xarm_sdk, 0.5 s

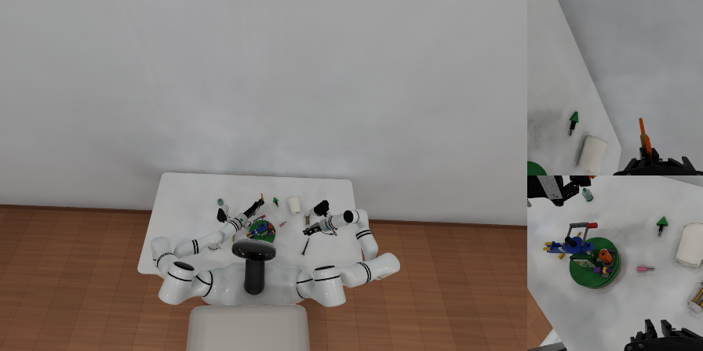R 306 -245 154, 11 46 -88, 68 -68 -27, 15. L 426 -20 216, 72 -61 -33, 23 -24 94, 6. Camera -149 -22 1473, 50 0 -86, 1 -100 1
right.set_servo_cartesian([306.4, -245.3, 153.7, -163.1, -22.6, 38.6])
right.set_gripper_position(212)
left.set_servo_cartesian([426.2, -20.1, 216.2, 109.4, -2.1, 49.2])
left.set_gripper_position(81)

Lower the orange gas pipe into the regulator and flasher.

right.set_servo_cartesian([302.1, -250.4, 151.6, -163.5, -21.9, 38.9])
right.set_gripper_position(223)
left.set_servo_cartesian([403.9, -32.1, 217.6, 117.3, 16.6, 54.9])
left.set_gripper_position(0)
